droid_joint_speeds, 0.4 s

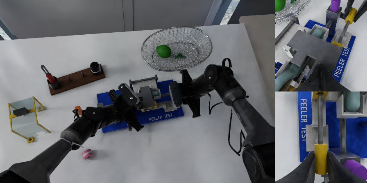R joints 10 111 -81 24 60 -102, 388 -163 114, 8 35 -93, 98 14 14, 16. L joints -34 106 -62 -82 20 95, 370 -15 133, 42 -64 -64, -84 -55 0, 0. Camera 84 9 893, 41 -3 -91, -7 -100 0

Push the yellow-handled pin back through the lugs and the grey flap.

[0.03, -0.01, 0.01, 0.00, -0.01, 0.03, 1.00, 0.00, 0.00, 0.00, 0.00, 0.00, 0.00, 1.00]
